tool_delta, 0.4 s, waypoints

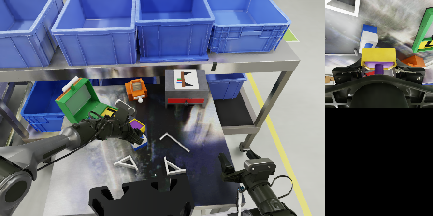R 237 620 335, -21 24 95, -98 -12 -18, 85. L -108 652 463, 35 76 54, -80 -6 60, 56. Camera 739, 0 76 66, 100 0 0

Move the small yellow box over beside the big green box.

L575530461482482480459
